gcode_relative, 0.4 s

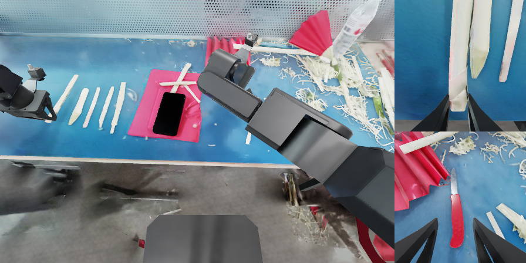R 667 -116 82, 55 -45 -71, -64 -77 -1, 47. L 519 477 56, 8 0 -100, -2 -100 0, 22. Base. Camera 219 25 495, 50 0 -87, 0 -100 0

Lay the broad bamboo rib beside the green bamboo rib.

T1 G91 G1 X0.8 Y0.9 Z-18.6 A-0.4 B0.2 C-2.3 S48.1
T2 G91 G1 X-0.5 Y16.5 Z-35.5 A0.5 B0.1 C0.8 S0.0
M100 (base) 0.0 0.0 0.2
